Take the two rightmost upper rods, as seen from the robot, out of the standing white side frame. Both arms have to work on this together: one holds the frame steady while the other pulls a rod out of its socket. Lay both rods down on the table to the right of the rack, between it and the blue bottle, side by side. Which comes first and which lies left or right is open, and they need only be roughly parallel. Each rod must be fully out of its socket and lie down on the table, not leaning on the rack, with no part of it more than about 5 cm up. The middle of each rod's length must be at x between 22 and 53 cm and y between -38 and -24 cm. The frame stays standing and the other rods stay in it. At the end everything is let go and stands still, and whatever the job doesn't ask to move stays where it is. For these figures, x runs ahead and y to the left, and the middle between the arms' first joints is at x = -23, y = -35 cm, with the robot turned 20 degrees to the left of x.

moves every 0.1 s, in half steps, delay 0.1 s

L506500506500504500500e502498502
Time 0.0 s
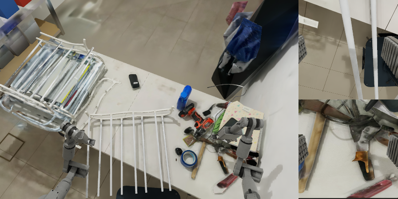C560 R619793342499600501600501497082e629765294 L411794336502600502599498489081e402773299

R504496504 L525500522502514498500e509494509
R504496504 L549500543502526496500e517486521
R504496502 L574498562504538494500e524478531
L597496574505548492500e532470538
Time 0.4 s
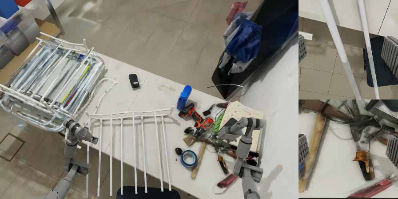C560 R619793342499600501600501497082e629765294 L418795342505600503597496476081e404771301

L613494581505554492500e539462544
L627492584507558492500e543454547
L637492584509562491500e547448547
L641492581511562491500e551444547
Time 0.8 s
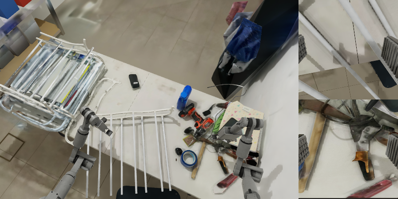C560 R620793342499600501600501497082e629765294 L446794362515599504574492433081e413762311

L639490577511560491500e551440545
L633488572514558493500e551436543
L624486568516552493500e550434537
L612486565516548493500e548436531
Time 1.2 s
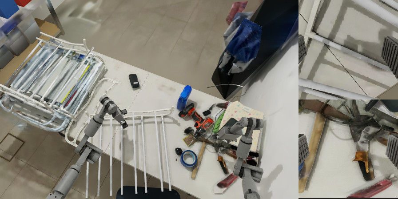C560 R620793342499600501600501497082e629765294 L475792378524597506538496408081e423749320

L596484560518542495500e544438527
L580484555518534497500e539444522
L563486550516528499500e535448516
L547486543514522499500e529456512
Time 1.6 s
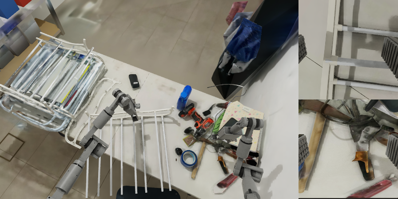C560 R620793342499600501600501497082e629765294 L491789388529595510514506401081e430739324

L532488532512516499500e520468507
L517494519506510500500e512480503
L506498508e508490501
hold
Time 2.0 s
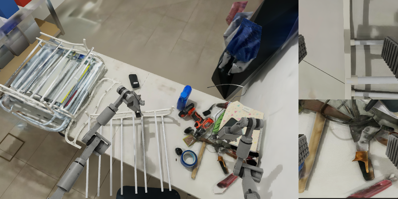C560 R620793342499600501600501497082e628765294 L497787394531594513504512401081e434733326

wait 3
R492504500e494502500
R468512500500500498500e482506499
R436522500498500496500e466510500
R406528496498498494500e448512499
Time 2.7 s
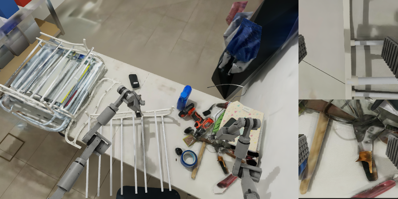C560 R615794342500600501600500496082e626766294 L497787394531594513504512401081e434733326

R381530491501498492500e434516498
R359532487505496492500e425516493
R340528478508494494500e417514491
R330522469512492495500e413510489
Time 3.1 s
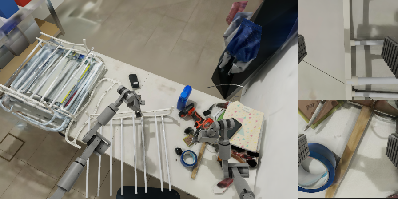C560 R585802340507600504600493496082e610768292 L497787394531594513504512401081e434733326

R323514459516490499500e411508486
R324504449518488503500e413504483
R332496442518488505500e417498485
R346490439518490507500e423494485
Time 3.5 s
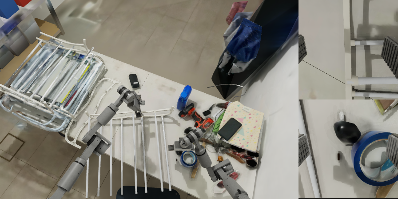C560 R549803330506598517600494502082e593770289 L497787394531594513504512401081e434733326

R366486440517490509500e433494484
R390484445515490509500e447494485
R419486457512492507500e459494491
R454492473506496504500e476496494
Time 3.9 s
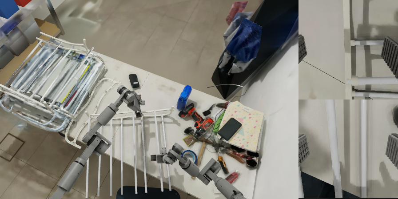C560 R526800318499596528600499507082e582769287 L497787394531594513504512401081e434733326

R483496489e490498499
R496498498
hold
hold
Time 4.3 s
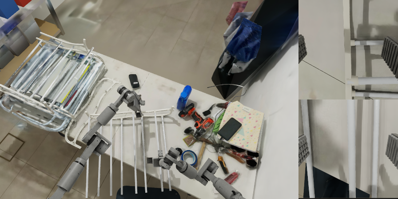C560 R524800317498596529600500507082e580768286 L497787394531594513504512401081e434733326

hold
R502512504500500500460 L502510500500498500460
R502522506500498500460 L504520502500498500460
R504526506500498500461e531494520 L504524502500500500464
R504522506500498500481e536488528 L504522502500500500484
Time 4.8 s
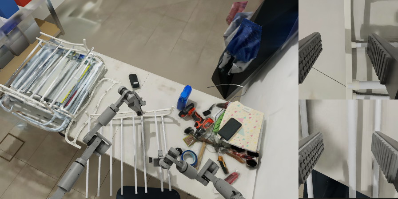C560 R524803318497596529600501508035e582769287 L498790395532594514504513401034e435734325

R509518509 L504518500
R504518508500500500506 L504516500500498500505
R502516506e521490519 L504514502
R504510502e522482527 L502510500
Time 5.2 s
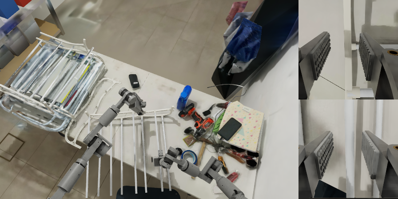C560 R524807319497596529600501508033e587768289 L499793395532594514505513401034e435735325

R504502506 L502510500
L502512500e492496504
L502512500e492494504
Re511482521 L498512504
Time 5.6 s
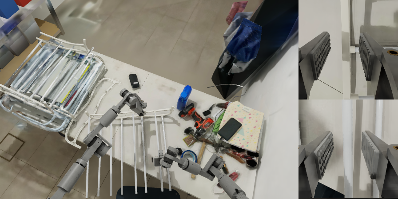C560 R525807320497596529600500508033e589766292 L500795395532594514505513401034e435735325

Re514476527 L502510502
R504498504 L502508500
L502508500
L500508500
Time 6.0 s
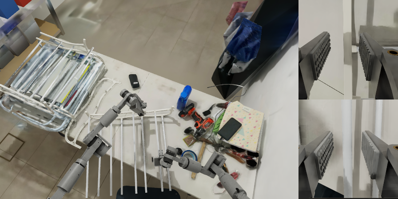C560 R525807320497596529600500509033e591763295 L500797395531594514505513401034e435735325

Re511476523 L502506500500498500500
Re512474525 L502506500
R502500504 L502506500
L500506500e492494504
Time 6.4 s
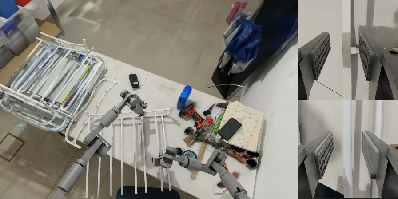C560 R525807320497596530600500509033e592761298 L500798395532594514506513401034e435735324

L500504500e492492504
Re507478522 L496506502
Re509476521 L500506502
R502498502 L502504500
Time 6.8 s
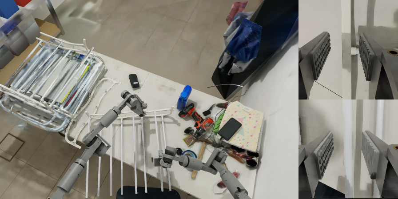C560 R525807320497596529600500509033e593759299 L500799396531594514506513401034e434735325

L500504500
L502506500
L502506500
Re505480518 L502504500
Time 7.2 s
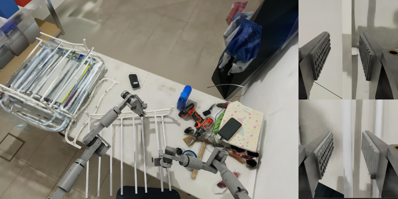C560 R525807320497596529600500509033e593758300 L501800396531594514506513401034e435735325

Re505480516
R502498504
hold
hold
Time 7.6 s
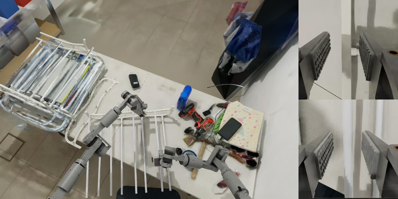C560 R525807320497596529600500509033e594756302 L501800396531594514506513401034e435735325

hold
R500500500500500500466 L498500500500498500466
R500500500500500500466 L500500500500498500466
R500500500500500500476 L500502500500500500477
R500500500500500500490 L500500500500502500491
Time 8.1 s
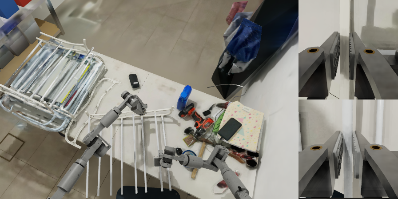C560 R525807320497596529600501509010e594756302 L501801395531594514507512401010e435735324

R500500500500500500490 L500500500500500500491
R500500500500500500490 L500500500500500500491
R501502492
R501502486
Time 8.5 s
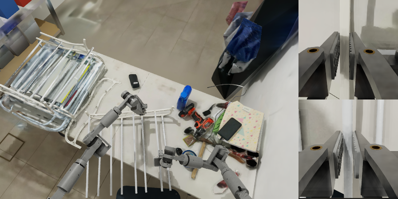C560 R525807320497595530600500509010e594756302 L501801395531594514507512401010e435735324

R501502486
R501502486
R501502486e501488510
R499502486e501484512
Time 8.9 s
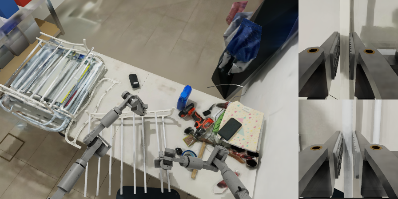C560 R525808318497595530600501508010e594756302 L502801394532594513504512401010e435735324

R501500490
R501502488
R501502488 L498500502
R500502492
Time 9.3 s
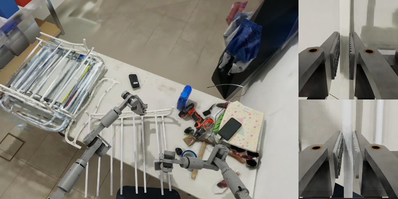C560 R526808315497595530600500508010e594755303 L501801395531594514507512401010e435735325

R500502492e501486510 Le490492505
R500500492e501482512 Le490492505
R502498498 L494500502
R500500496
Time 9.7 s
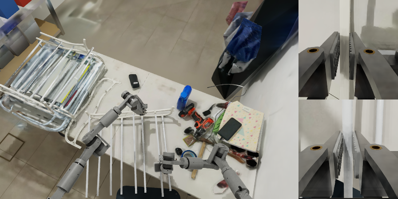C560 R526809313498596529600500508010e594754304 L501801395531594514507512401010e434734325

R500500496
R500500496
R500500496e501486510
R500502494e501482512
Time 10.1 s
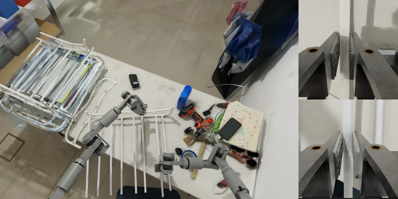C560 R526809312497596529600500508010e594753304 L501801395531594514507512401010e434734325

R502500498
R502500496
R500500494
R500500494
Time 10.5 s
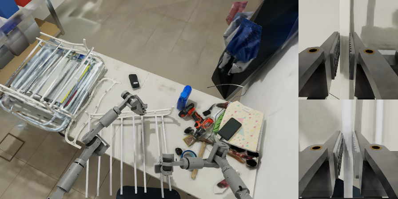C560 R526809311497596529600500508010e595751306 L501801395531594514507512401010e433734325

Re499486510
Re499486510 Le492492504
Le492492504
L496502502
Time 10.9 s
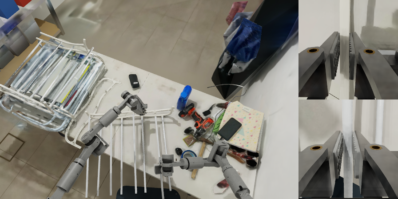C560 R526809310497596529600500509010e595750306 L501801395531594514507512401010e433734326

hold
hold
hold
hold
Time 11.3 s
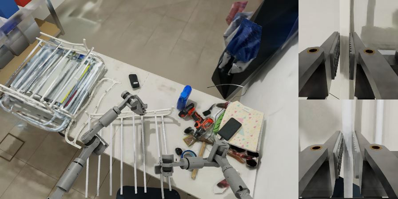C560 R526809310497596529600500509010e595750306 L501801395531594514507512401010e433733326

hold
hold
R532516500488514499490e528510496
R590540502466538500490e583528489
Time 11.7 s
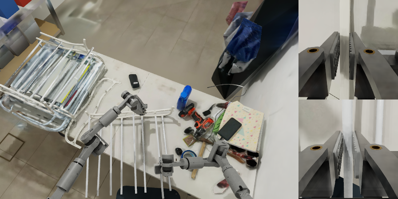C560 R528810310498596526600501505010e598751306 L501801395531594514507512401010e433733326

R602542504462542502490e599532484
R558522504482522501490e553516489
R514506501496506500490
hold
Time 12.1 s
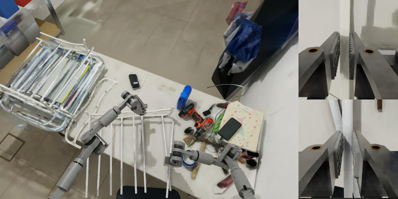C560 R541815311501599510599500486010e609755304 L501801395531594514507512401010e433733326

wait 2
R501500510
R501500524502498500490
R504502528
R504502528
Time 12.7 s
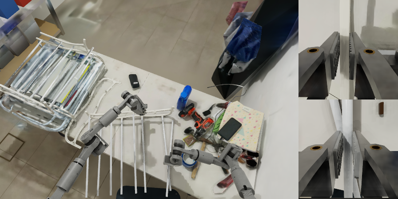C560 R541815314501599510599500487010e610754305 L501801395531594514507512401010e433733326

R504502528
R504502530
R504502530
R504500528502500498490
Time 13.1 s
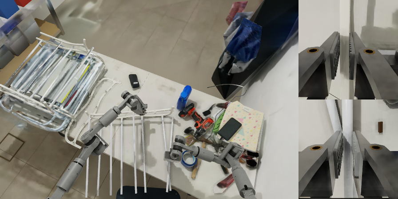C560 R542816320501599511599500487010e611752306 L501801395531594514507512401010e433733326

R506500528
R504502528
R504502530500498500490
R504502528
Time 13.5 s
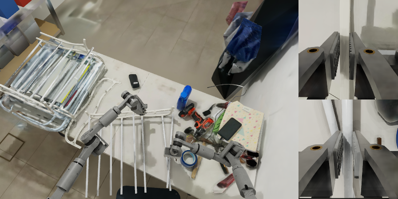C560 R543816326502599511599500488010e611750307 L501801395531594514507512401010e433733326

R506502528
R506502528
R506502528502500500490
R504502528
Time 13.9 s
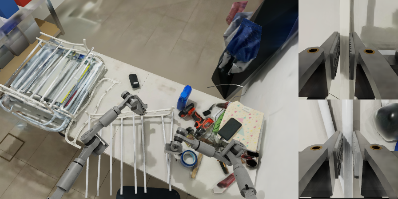C560 R544817332501599512599500488010e612749308 L501801395531594514507512401010e433733326

R504504528
R506502530
R506502530502498500490
R504502528
